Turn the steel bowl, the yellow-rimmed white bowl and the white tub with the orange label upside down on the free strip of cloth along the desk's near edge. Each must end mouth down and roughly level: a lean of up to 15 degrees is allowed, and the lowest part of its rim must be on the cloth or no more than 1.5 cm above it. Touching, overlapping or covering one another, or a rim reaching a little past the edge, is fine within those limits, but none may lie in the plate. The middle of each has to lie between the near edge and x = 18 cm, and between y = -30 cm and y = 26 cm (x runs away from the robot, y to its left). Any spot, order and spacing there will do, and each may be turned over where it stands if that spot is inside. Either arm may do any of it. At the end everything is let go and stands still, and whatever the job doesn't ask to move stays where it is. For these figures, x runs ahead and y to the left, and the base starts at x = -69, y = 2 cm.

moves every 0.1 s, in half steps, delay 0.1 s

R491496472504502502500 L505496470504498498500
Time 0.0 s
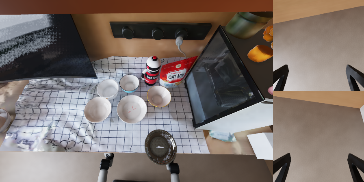C561 R576772271517565574598479496089e559720153 L436772277491564576598521494089e440720158

R485492441506504504500 L505492442506496496500
R484502417504506504500 L506498420506494496500
R499518432 L493510436
R501508438502506502500e473520437 L497508438500496498500e519518437
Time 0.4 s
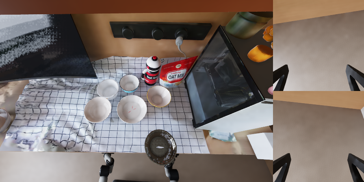C561 R570770262515562577598482495090e557723143 L438770268492561579598518497089e441724148

R499490436508508502500e465520428 L501492436506494496500e527518429
R488494422508506506500 L511490423508494494500
R489512438 L513508441502498494500
R497502442504506502500 L507504444502496496500
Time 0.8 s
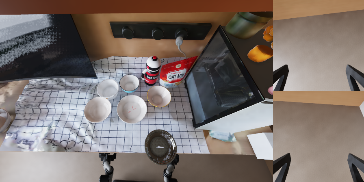C561 R568769250516560579599486491090e552726130 L439769256491559580599515501089e445726134

R497486438508506502500e465504432 L505486442508494496500e529502433
R492490422508506504500e456500416 L507486426510494496500e536500416
R495510438 L505506442
R493502444504504502500 L510502446502498496500
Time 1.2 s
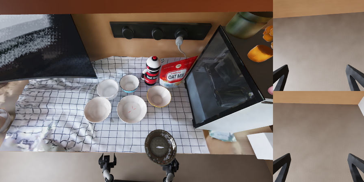C561 R565767239516557581599489488090e546727117 L440768244489556582599512505089e449727121

R491484440510504502500 L509484444508496496500
R489484424510506504500 L511482427510496494500
R487476435506506502500 L515474437508496494500
R488446456508506500500 L516446457508498498500
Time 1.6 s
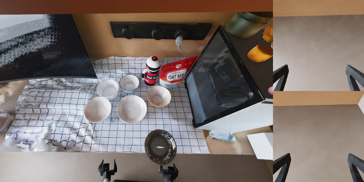C561 R561764228515553584599493486090e544724106 L442765233490553584599508507089e450724110

R493424482508502498500 L511420485508498500500
R496426490 L508422494
R500434500500494494500 L502430504502506506500
R508438504502498494500 L496442502500504506500
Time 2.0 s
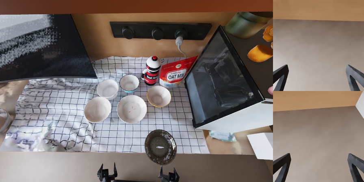C561 R559753224516551585599496484090e556719101 L444752229490550586599505509089e438719106

R508434504504502496500 L500440502502502502500
R506450500500502498500e486456497 L502456498498500500500e504452498
R506440502502502498500 L500446500500500500500
R502454498 L502456498498500500500
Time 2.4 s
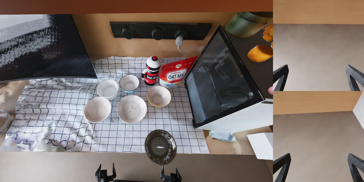C561 R560744225517550585599494484090e559710102 L444743230490549587599507508089e435710107

R502444500 L502446502502502500500
R504456496e492456496 L500456500500500502500
R506446498 L500446500502500502500
R504456496 L500456498500500500500
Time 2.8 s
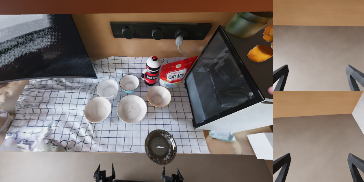C561 R560736225517549586599494484090e559702102 L444736230490549587599506508089e435702107

R502444500 L500444500502500500500
R504454498e492456498 L500456498498500502500
R504442500 L500444500500500502500
R504454496 L500456498498500500500
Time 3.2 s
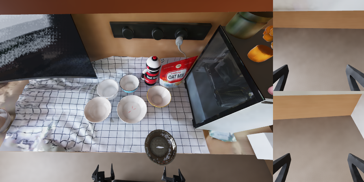C561 R560728225517549586599494484090e559695102 L444728230490549587599506508089e435694107

R502446498 L500444500502500500500
R502456496 L502456498500500500500
R504444498 L500444500502500500500
R504456496 L500456498498500502500
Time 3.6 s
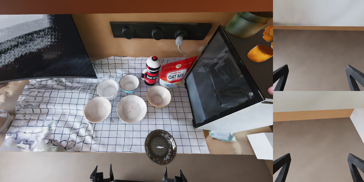C561 R560720225516549586599494485090e559687102 L444720230490549587599506508089e435687107

R504444498 L500446500500500502500
R504454496e490454498 L500456498498500500500
R504444500 L500444500502500500500
R502456496 L502456498500500500500
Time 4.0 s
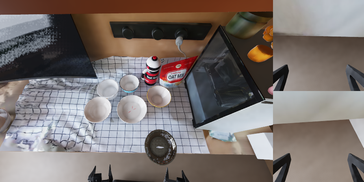C561 R560713225517549586599494484090e559679102 L444713230490549587599506508089e434679107

R502446498 L500446500
R504456496 L500456498
R504444498 L500444500
R502456496e490454498 L500456498e508454498
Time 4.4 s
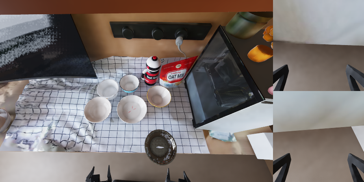C561 R559705225516549586599494485090e559672102 L444705230490549587600506508089e435671107

R504444500 L500444500
R504454498 L502456498
R502446498 L502446500
R500458496 L500456498
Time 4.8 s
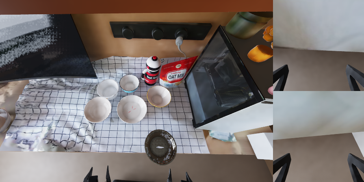C561 R560697225517549586599494484090e559664102 L444697230490549587600506508089e435664107

R500444498 L500444500
R504454496 L500456498e506454498
R504442500 L498444500
R504454496e492454498 L500456496
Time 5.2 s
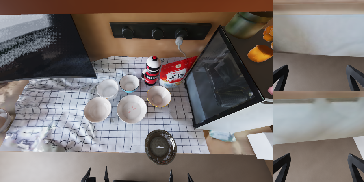C561 R560690225516549586599494485090e559656102 L444689230490549587599506508089e435656107

R504444500 L502446500
R502456498 L500456498e508456498
R502444500 L500446500
R502456496 L502458496
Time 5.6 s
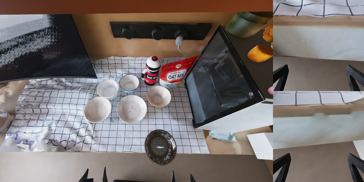C561 R560682225517549586599494484090e559648102 L444682230490549587599507508089e435648107

R502446498 L502446500
R502456496 L500456498e506456498
R504444500 L500446500
R502456496 L500456498
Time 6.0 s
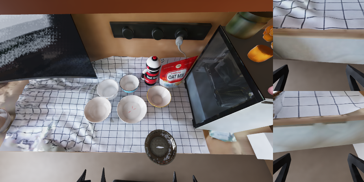C561 R560674225517549586599494484090e559641102 L444674230490549587599507508089e435641107

R504444500 L502446500
R502456496 L500456496e506454498
R502442500 L500444500
R502454500e492458500 L502456500
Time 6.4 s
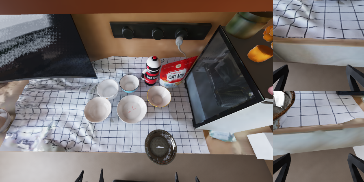C561 R560667225516549586599494484090e559633102 L444666230490549587599507508089e435633107

R502446504 L502446504
R502458500 L500458502
R500442508 L500444508
R501430514 L501434514
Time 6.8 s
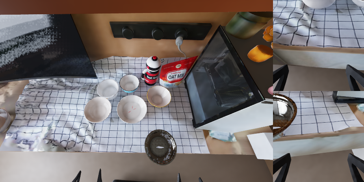C561 R560659225517549586599494484090e559626102 L444659230490549587600506508089e435626108

R501444512 L501444512
R501440516 L501438518
R499436522 L503434522
R500420536e465462534 L502420536e537460530
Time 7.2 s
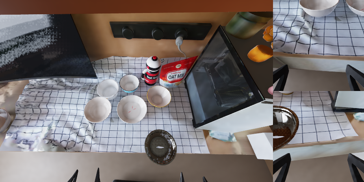C561 R560649228517549586599493484090e559620105 L444649233490549586600507507089e435619110

R500420540e456462538 L500416542e546462534
R495450522 L505446526
R494476508 L504474510
R496498498 L504498498
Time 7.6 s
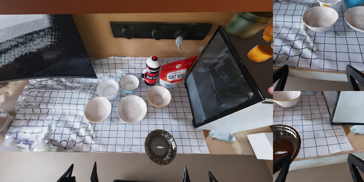C561 R561637234518548586598494483090e554615110 L444637239489548587599507508089e440615115

R496504498 L504504496
R496504498 L504504498
R496504496 L504504498
R496506496 L504504498
R496504496 L504502498
R496504498 L502502498
R496504498 L502502498
R496504498 L504502498
R496504496 L504502498
R496504496 L502502498
R496504496 L502502498
R496504498 L504502498
R496504498 L504502498
R496504498 L502502498
R496504498 L502502498
R496504498 L504502498
R496502498 L504502498
hold
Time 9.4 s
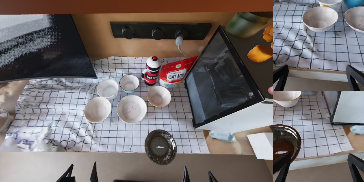C561 R561637234518548586598493484089e554614111 L444637239489548587599507508089e440614116

L502502498
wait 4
B504502497
B509504493
B514505489
B517506487
B518507487
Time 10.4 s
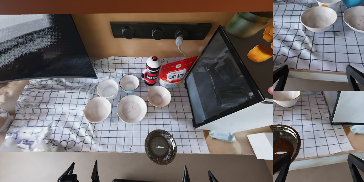C561 R561638235518548586598493483089e553614112 L445637241491548587600507507089e440614118

B518507487
B518507487
B518507487
B518507486
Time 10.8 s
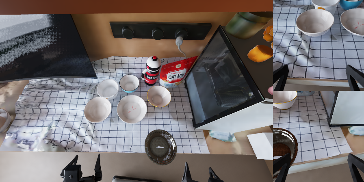C561 R563638238521548585598493480089e551614115 L447637248493549587600507504089e438614124

B518507486
B518507487
B518507487
B518507487
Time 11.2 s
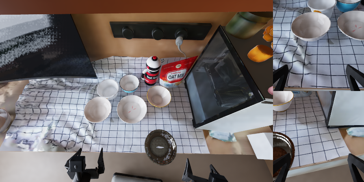C561 R565638241523548584597493477089e550614118 L449637254496549587600507501089e437614131

B518507487
B518507486
B518507486
B518507486
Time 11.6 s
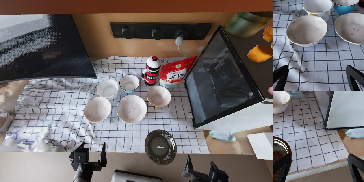C561 R567638244525548584596493474089e548614121 L451637260498549587600507499089e436614137

B518507486
B518507487
B518507487
B518507487
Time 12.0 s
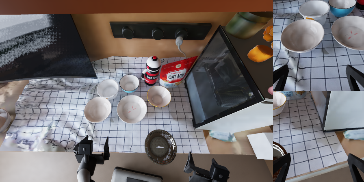C561 R569638247528548583596493472089e547614125 L454637266501549587600507496089e435614144

B518507487
B518507486
B518507487
B518507487
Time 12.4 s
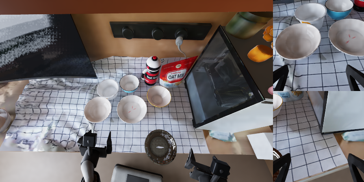C561 R571638249530548582595493469089e545614128 L457637272503549587600507493089e434614150

B518507487
B518507486
B514506490
B509504494
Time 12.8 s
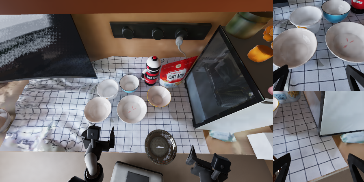C561 R573638252532548581594493466089e544614132 L459637278505549587599507490089e434614156

B505502498
hold
hold
hold
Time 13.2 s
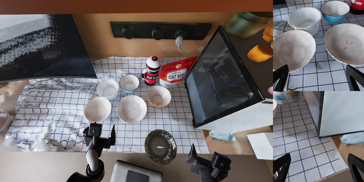C561 R573638253533548581594493466089e544614133 L460637280506549587599507490089e434614159

hold
R498498499500494498500 L501498504500502502500
R496498499499490496500 L502498508503504503500
R492498494502478491500e519484475 L502496516506512507500e507500503
R489496490505468486500e538474462 L501494522509518510500e501500506
R494498485502466483500 L498492527509516510500
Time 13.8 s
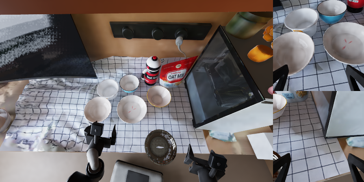C561 R570639254524547585597492478089e547612130 L461638281510548587598510483089e433614160

R491496488502464481500 L496492528509516510500
R489492490504464483495 L497488530509518512495
R491494490504464483495 L496490528508518515495
R491498490502464481500 L499492529506518515495
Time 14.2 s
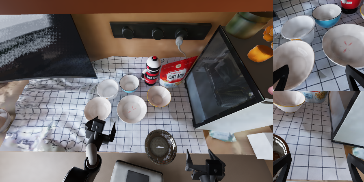C561 R566639252506543590598482502086e557606124 L461638286517545588595518473086e429613163

R493502487501466479500e563456487 L497490530506518515500e474490531
R493500487502466481500e562454492 L497488530504516516500e475488533
R491500488500464482500 L499490529504516516500
R489498490500466482495 L499490529502516516495
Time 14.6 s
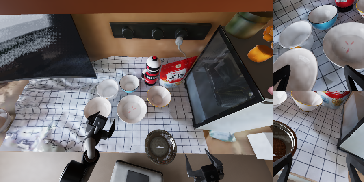C561 R563639250488542590592470526084e567599122 L461638291523545586589528463083e424611168

R489500490500468482495 L498492527500516516495
R492498492501468479495 L500490527500514518500
R492498492501468479500e546460512 L500494527498514519500
R490498492499468478500e546460514 L500494527496514519500
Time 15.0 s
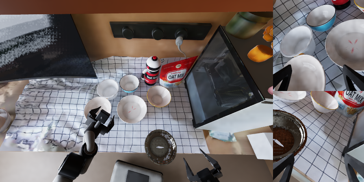C561 R560640248473545585579461546078e575594122 L461637296526548584581537454078e419608176

R489498490499468478500 L496492528496512519500
R490496492501468477500 L499492529494512520495
R490498492501468477500 L498494527492510520495e472464556
R490498492500470475495 L497494530492510520495e474462557
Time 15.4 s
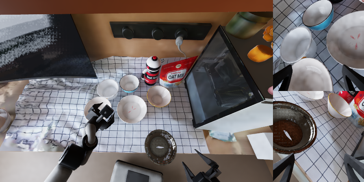C561 R556641246461550577561452562077e582588125 L461638301526555579571544445075e415604185

R491496496502470475495 L495492532492510520500
R489496496502470475495 L495494532490508521500
R489496496500470475500 L497494531490508521500
R487496497500470473500 L495494532489506521495
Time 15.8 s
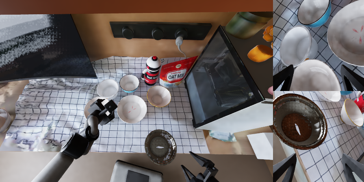C561 R553643243454557568539444573071e587583128 L462639306523564573561549437073e412598196

R485496497502470473500 L493494532487504524495
R481498496504470472500 L494494534487504524495
R473500492502470473500 L495492538487502522500
R473502490500472473494 L497494538484500520500
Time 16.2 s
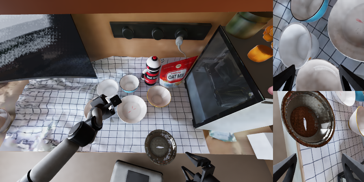C561 R551645242454566559513439578070e592578133 L460641310514575564550550430067e413591207

R476500493501474471494 L502494536482500521500
R478502495501476471495 L505492538482498521495
R478502493503476470500 L505492540482496519495
R483500498504480472500 L509490537483496516495
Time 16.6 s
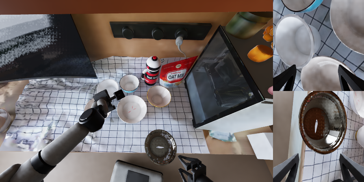C561 R547647239458575551487440579063e595574138 L459644316501585552543546423063e419583220

R485498499505486476500 L510490533485496514500
R486494501504490483500 L510492526488496511500
R488492503504494491500 L510490516495498505500
R491492504504496491495 L511494512495498503500
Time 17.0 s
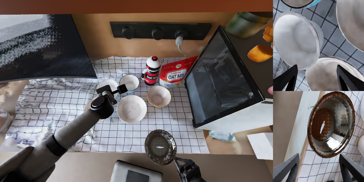C561 R544649237465581548470442576063e596573140 L459644321491590543541542419060e428577229

R493492504505494488495 L505500513489496507500
R496484511507490484500 L508500515488494509500
R498482519510492483500 L513490520491496506500
R491492504504496491500 L514490515495498503500
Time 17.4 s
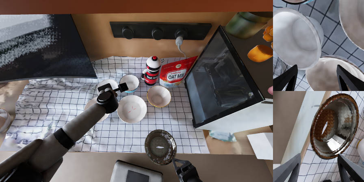C561 R543650237471583547462445574057e598569145 L458646323484592535542538418060e434574233

R497490507 L510494508
R501486512 L511496504
R497490507 L509496502
R495492505 L507496503
